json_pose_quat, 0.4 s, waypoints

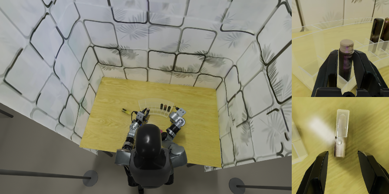R 291 -184 49, 19 -21 -96, -74 -67 0, 40. L 371 21 58, 83 -56 -4, -56 -83 0, 19. Camera -109 9 1177, 47 2 -88, 1 -100 -2
{"right": {"position": [0.291, -0.184, 0.049], "rotation": [0.058, 0.905, -0.402, 0.131], "gripper": 0.040}, "left": {"position": [0.371, 0.021, 0.058], "rotation": [0.202, 0.690, -0.213, 0.662], "gripper": 0.019}}

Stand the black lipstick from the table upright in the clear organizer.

{"left": {"rotation": [0.202, 0.689, -0.213, 0.662], "gripper": 0.014}}
